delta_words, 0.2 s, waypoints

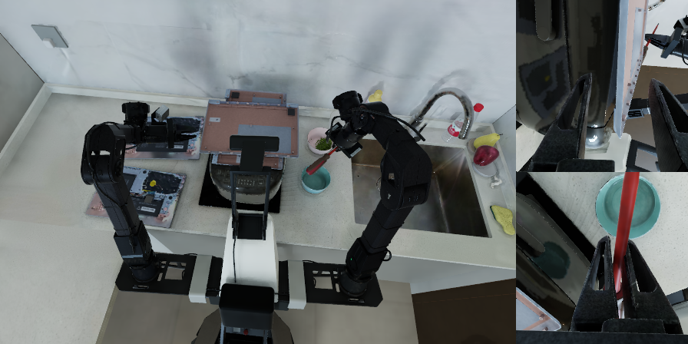R 266 745 484, -2 97 26, 65 21 -73, 7. L -205 758 545, 95 23 21, 24 -97 -3, 39. Camera 988, 2 88 47, 100 -2 0

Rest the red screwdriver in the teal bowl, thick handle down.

R right 28 down 54 away 2 tipnear 6 cw 16 tipright 8 close 7 L right 0 tipaway 0 close 1
